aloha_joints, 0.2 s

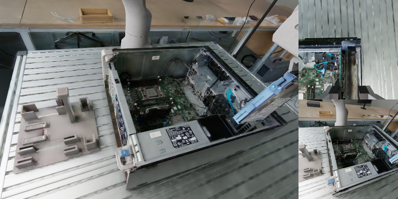R joints 58 6 -7 -116 3 122 -28, 356 448 318, -2 3 -100, 85 53 0, 21. Camera 678 170 478, -67 -4 -74, -24 96 16
[1.013, 0.097, -0.125, -2.030, 0.056, 2.136, -0.490, 0.27]

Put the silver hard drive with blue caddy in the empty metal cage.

[1.013, 0.104, -0.125, -2.043, 0.060, 2.158, -0.493, 0.00]
